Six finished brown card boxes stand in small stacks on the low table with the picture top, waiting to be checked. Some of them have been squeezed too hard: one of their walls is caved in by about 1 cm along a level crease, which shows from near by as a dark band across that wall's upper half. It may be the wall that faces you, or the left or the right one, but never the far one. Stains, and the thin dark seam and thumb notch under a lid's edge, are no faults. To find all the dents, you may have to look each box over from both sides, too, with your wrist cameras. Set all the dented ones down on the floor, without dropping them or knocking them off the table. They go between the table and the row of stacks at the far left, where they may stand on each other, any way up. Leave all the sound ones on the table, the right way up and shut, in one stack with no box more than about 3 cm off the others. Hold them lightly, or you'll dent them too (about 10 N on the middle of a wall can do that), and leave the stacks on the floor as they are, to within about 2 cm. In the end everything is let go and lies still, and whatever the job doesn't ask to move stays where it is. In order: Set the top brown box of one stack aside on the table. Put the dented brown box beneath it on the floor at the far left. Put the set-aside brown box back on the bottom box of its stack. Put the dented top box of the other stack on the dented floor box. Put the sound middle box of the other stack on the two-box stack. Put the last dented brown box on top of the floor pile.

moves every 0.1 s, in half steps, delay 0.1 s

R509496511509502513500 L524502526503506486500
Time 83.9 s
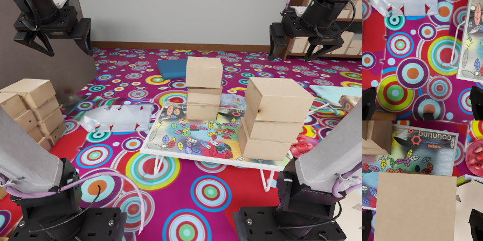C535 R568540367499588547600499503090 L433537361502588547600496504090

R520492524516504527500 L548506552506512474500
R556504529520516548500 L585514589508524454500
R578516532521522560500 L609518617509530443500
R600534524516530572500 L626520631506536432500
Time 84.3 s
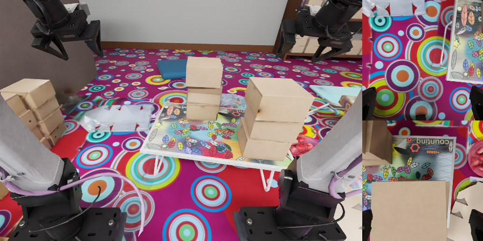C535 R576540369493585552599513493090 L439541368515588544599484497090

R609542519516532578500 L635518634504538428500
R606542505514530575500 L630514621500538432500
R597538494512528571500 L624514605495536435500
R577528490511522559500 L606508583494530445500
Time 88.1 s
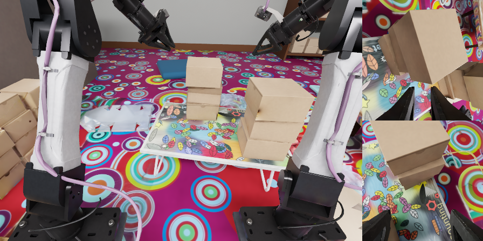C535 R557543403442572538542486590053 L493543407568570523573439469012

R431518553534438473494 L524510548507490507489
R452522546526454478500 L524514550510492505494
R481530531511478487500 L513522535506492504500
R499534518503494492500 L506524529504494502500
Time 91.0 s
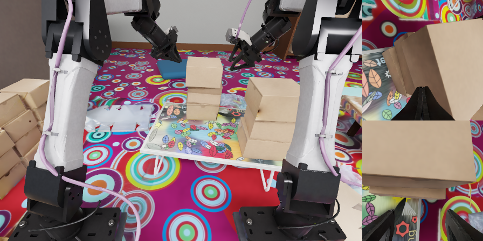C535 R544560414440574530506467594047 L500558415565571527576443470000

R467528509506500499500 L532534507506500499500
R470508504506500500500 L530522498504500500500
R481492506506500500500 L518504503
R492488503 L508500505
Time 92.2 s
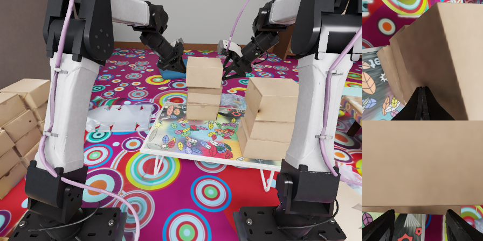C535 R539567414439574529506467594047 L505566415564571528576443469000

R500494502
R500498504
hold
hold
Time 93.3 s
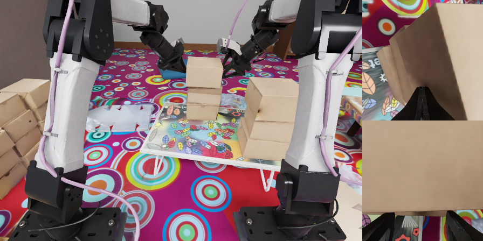C535 R538566415440574531506466594047 L505566415564571528576443469000

R470490494499494508500 L535490491501508492500
R465486489499490510500 L543488486499512490500
R461480487499490512500 L548484480499514490500
R455476482499488514500 L550480476499516488500
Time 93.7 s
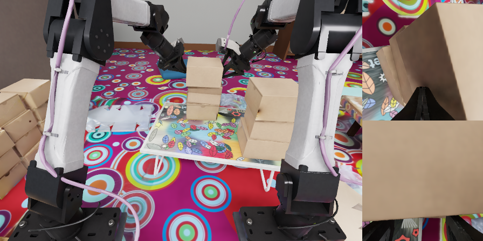C535 R538566415440574531506466594047 L505566415564571528577443470000

R456466478497490514500 L544462472499518488500
R456456474495490514500 L541444467497518488500
R447436464495494514500 L528422450499522486500
R438424453497498512500 L516410433499526486500
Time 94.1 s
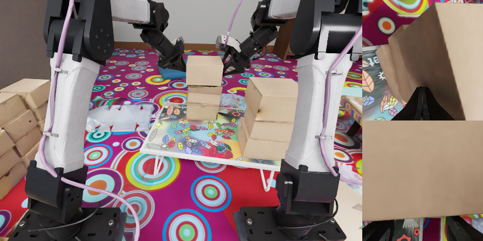C535 R537563414440574530507467594047 L505563414564572528577443471000

R419424431501506512500 L496416407499532486500
R410424422505512514500 L481418390499538484500
R405444414505518514500 L476438378499542482500
R404464418505520514500 L474460377498544480500
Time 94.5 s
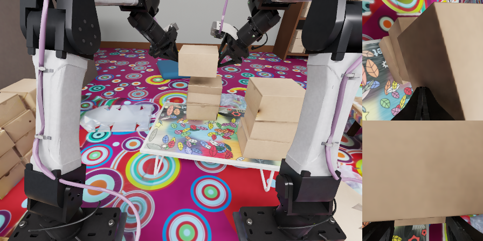C535 R530551404442574535512465593047 L498552406564572527576445465000

R403494430505522516500 L473490385496544480500
R404510442507524517500 L473508395496546480500
R407526454508526519500 L476528408498544480500
R409532462512526519500 L479538418500542480500
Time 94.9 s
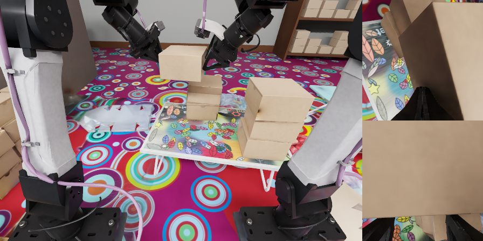C535 R517551387446573541522465591047 L485552393566572520572446456000

R420544469514522519500 L492554429502538478500
R430550476516520519500 L501564438502534478500
R445558485518518520500 L520574447500532478500
R454562494520516522500 L532576454500528476500
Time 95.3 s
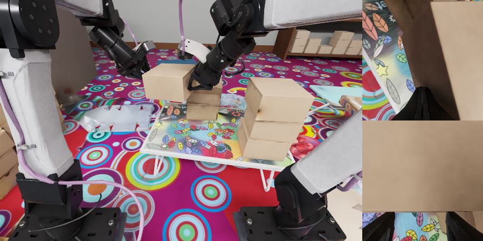C535 R507563375449573546531466589047 L477566385567574512568447449000

R462562503520514522500 L541576461500526476500
R463560507520512522500 L547578462496526476500
R463554511520508520500 L549574466494524475500
R461550513520504520500 L549580468490522475500
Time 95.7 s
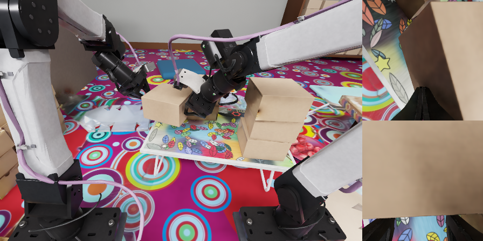C535 R506580369453573549538466586047 L476580381567574508564448443000

R461544515518500520500 L549578466486518475500
R461542515517496517500 L545572466486514475500
R462532517517494517500 L545556466484512475500
R464522519517492517500 L545546466484510475500
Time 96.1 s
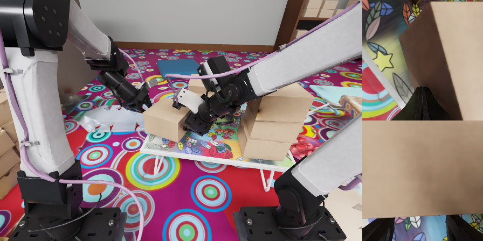C535 R506593367455573551541466585047 L477593379567574506562448441000

R464512519517492515500 L545536466484510475500
R466506517515492515500 L545530462482510474500
R469506513513492513500 L543526465482510476500
R473510512511492511500 L541526465482510476500
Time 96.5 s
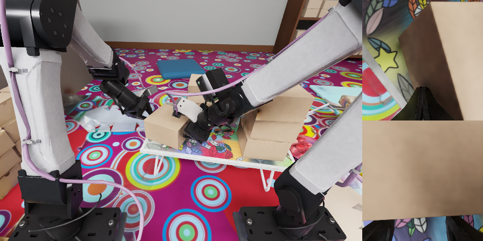C535 R506599367455573551541466585047 L477599379567574507562449441000

R486522501505494506500 L530524472484508481500
R501534490500494500500 L520522478485506485500
R514526479496492498500 L505510482485506485500
R528520472494492498500 L489502487485506487500
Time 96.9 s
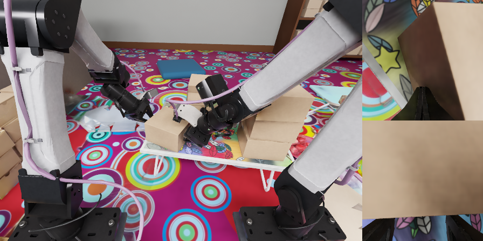C535 R507603366456574551541467585047 L477601379567574506562449441000

R535502471494492498500 L483486491485506487500
R539488469494494496500 L478472496485504489500
R528470478498498498500 L484468499489502493500
R521466486500500498500 L492472497488500495500
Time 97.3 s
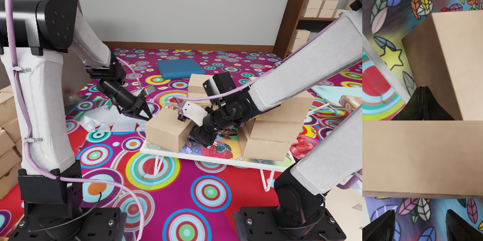C535 R510599364454573550540467585047 L474598381569573505560447440000

R515484491 L499484490488500495500
R510496497 L499490490488500495500
R508508499 L499492492490500495500
R508510501 L499492494492500495500
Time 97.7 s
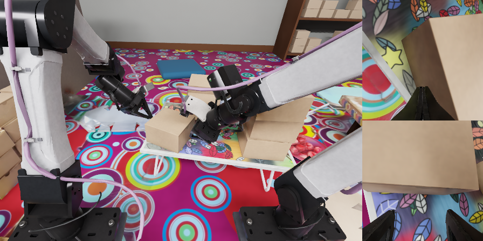C535 R511595363454573551540466585047 L474596381569573503560446441000

R506506502 L498492496494500496500
R506504504 L500492498494500496500
R504504502 L500494498494500496500
R502504502 L500496498496500496500
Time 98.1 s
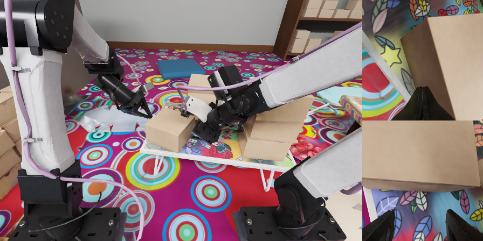C535 R512595363455574550541467585047 L473595380569573503560445442000

R500504500 L502502496
R498504500 L502506496
L502506496
L500508498
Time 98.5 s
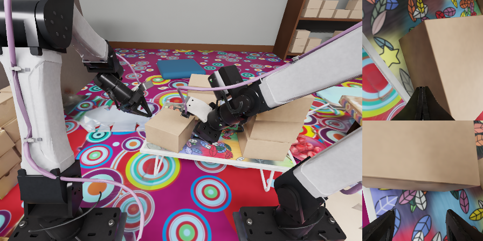C535 R512596363455574550540466585047 L474594380570572502559444442000

L500508498
L500508498
L500508498
L500506498
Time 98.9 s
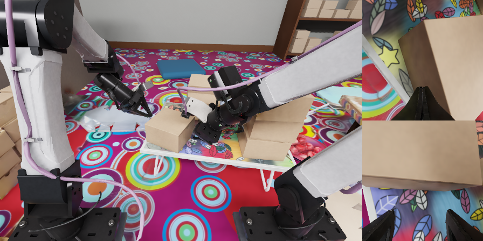C535 R512596363455574550540467585047 L474594380570571502559444442000

L500504500
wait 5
R505482490494498496500 L499474490492500499500
R510466481487496493500 L497446484486500499500
R502422494484488495500 L490400501484494499500
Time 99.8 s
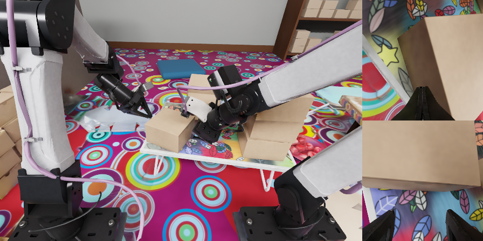C535 R512595363455575549540467586047 L474594379570571500559442444000

R496390506482480499500 L482364521488488501500
R497374532482472501507 L480344545492478501500
R501380540478466500507 L482344553490472501500
R526410548472462498511 L503360564490468501500
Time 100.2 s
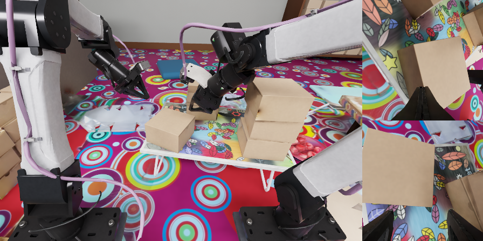C535 R510571372449572547535468588051 L471575387570571503562441448000

R544428550468460499507 L520382576488464501500
R570450552468462499509 L549424584488464501500
R582464553470462502506 L573450590488466501500
R594496548472466502508 L595480590494470503500
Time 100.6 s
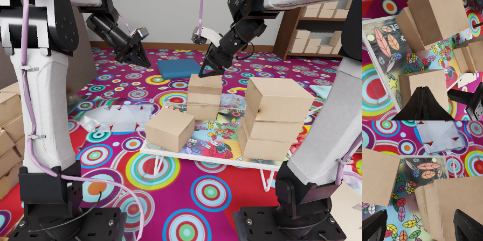C535 R518554392444574537524472593063 L475555401570570515569441457000

R602520549472468502505 L600496597502470502500
R595546536474474502506 L593518584506474502500
R586556531476478502500 L586530577508476503500
R565562515478484504500 L571534566510482503500
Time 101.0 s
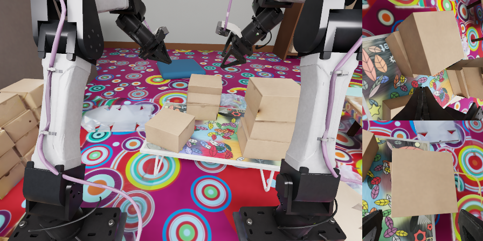C535 R538555410442576529516476596071 L492557411568571518572440465000

R551556512482488504500 L560534557512486503500
R530550496484492505500 L541534541510492503500
R515546489485496507500 L526536526508494505500
R502532480485498507500 L512528519506496504500
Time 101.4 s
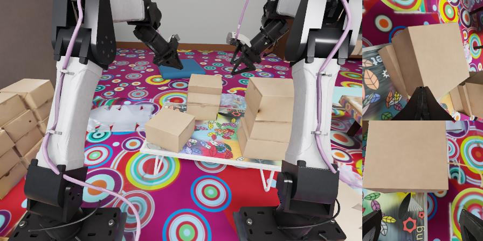C535 R548563417442578525513479597072 L502563416568571521573440467000

R494524479485498507500 L507516517506496504500
R494518479485498507500 L504504518510496505500
R494518477485498507500 L503498518510496503500
R494518477485498507500 L503500516508496503500
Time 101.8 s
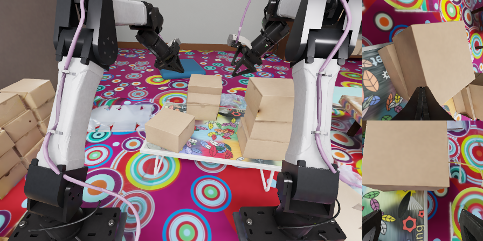C535 R548564417442578524512479597072 L502566417567571521573440468000

R494518477485500507500 L503498514508496505500
R494518479486500505500 L503498510506496504500
R496518482488500505500 L503500506
R499512488492500503500 L502498504
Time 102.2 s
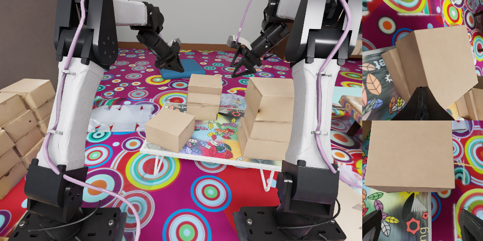C535 R548565415440577522512482598072 L502566418566572523575442468000

R499506492
hold
hold
hold
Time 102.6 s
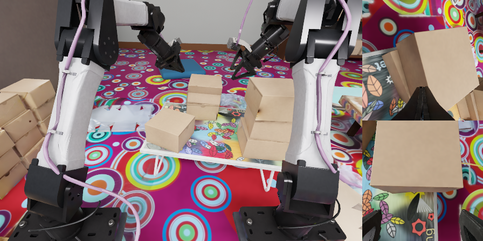C535 R547566414439577519512486598072 L502566419565572524575443467000

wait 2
R501514512506500499500 L503510506504502498500
R502530522510500497500 L507524515508502497500
R498554526512502497500 L513552515508500497500
R493564532514502497500 L517570513508500497500
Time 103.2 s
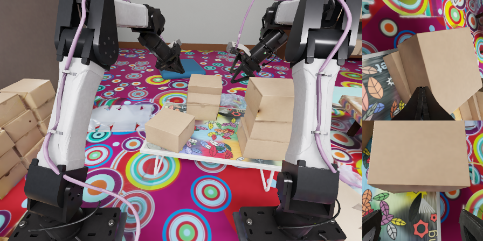C535 R547571413439577518512487598072 L503569419565571525575443467000

R486558527512502497500 L523568508506500497500
R478540526514504497500 L532554505506500497500
R470520522512502497500 L534536503504500498500
R467506511508500497500 L530528496502502500500
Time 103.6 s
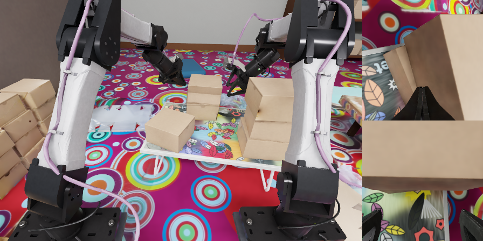C535 R546585413439577517513489599072 L505581418566571524575442467000

R481484514510500497500 L518518499
R491478513510502497500 L508516501
R499478512508502497500 L502514502
R501478510508504497500 L500514500
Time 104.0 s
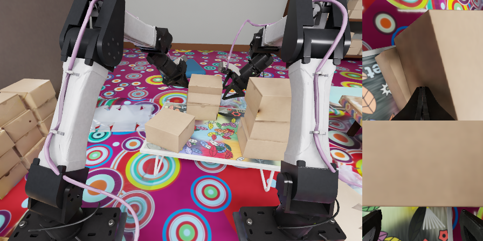C535 R542587414438577516512489599072 L509582418566571524574443466000

R501476510508502497500 L498514500
R501476510508502497500 L498514500
R499478508508502497500 L500510500
R499478508506502497500
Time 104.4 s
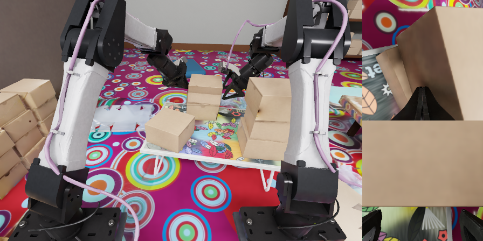C535 R542587414438577517513488599072 L509584418566571524575443466000

R500480506506502497500
R500490502
hold
hold
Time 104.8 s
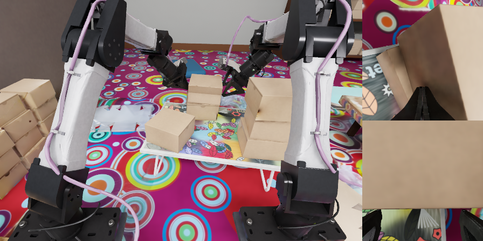C535 R542584415439577520513485598072 L509584418566571524575443466000

R502504498
R500504498
R500504498
R500504498
R500504498
R500504498
R500504498
hold
R496504502 L506496500
R492504503 L510496501500498498500
R482500503500498502500 L520492498500502496500
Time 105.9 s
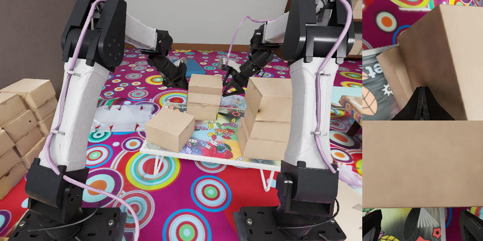C535 R542584415440577520513485598072 L509584418566571524575442467000

R474496502500496506500 L531488493500504494500
R470492502499496508500 L535484487501508492500
R466486499499494510500 L542478483501510490500
R462480497499492512500 L544472480501514490500
